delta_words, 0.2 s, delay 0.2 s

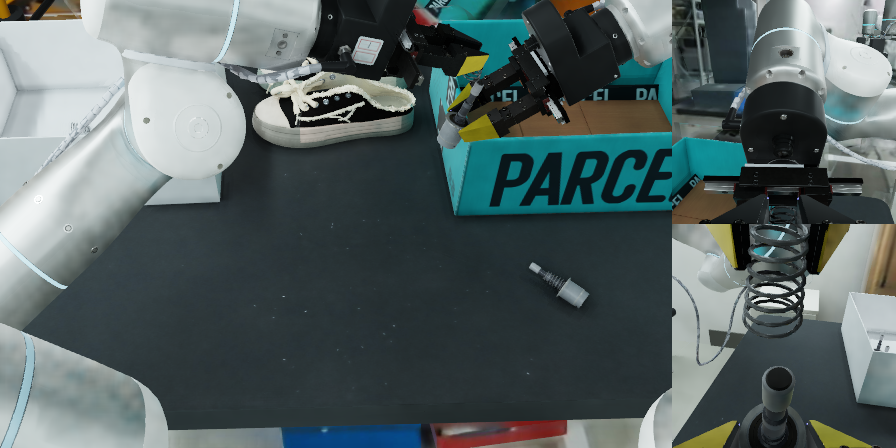R 149 544 626, -84 50 -19, -22 0 97, 31. L 145 453 624, 91 34 21, 23 -1 -97, 15. Camera 813, 0 75 66, 100 -1 0

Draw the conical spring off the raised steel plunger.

R tipaway 0 close 31 L left 13 up 8 near 4 tipaway 0 close 3
